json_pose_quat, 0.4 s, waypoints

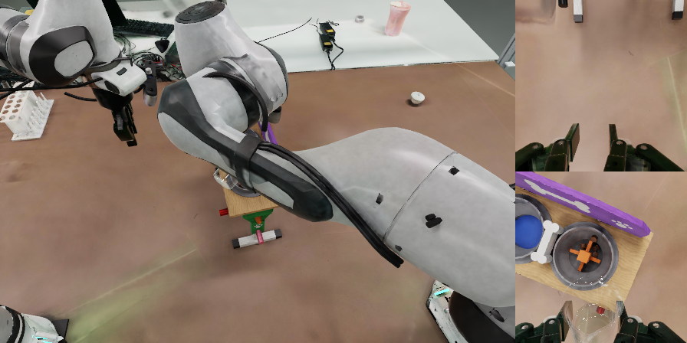R 248 9 298, 4 -8 -100, -85 -53 1, 51. L 391 251 282, 0 2 -100, -99 -14 -1, 36. Camera -202 3 857, 62 -6 -79, -10 -99 0
{"right": {"position": [0.248, 0.009, 0.298], "rotation": [0.027, 0.874, -0.483, 0.038], "gripper": 0.051}, "left": {"position": [0.391, 0.251, 0.282], "rotation": [0.008, -0.754, 0.657, 0.004], "gripper": 0.036}}

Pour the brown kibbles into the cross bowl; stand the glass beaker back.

{"right": {"position": [0.282, -0.038, 0.360], "rotation": [0.039, 0.869, -0.489, 0.060], "gripper": 0.011}, "left": {"rotation": [0.007, -0.754, 0.657, 0.004]}}
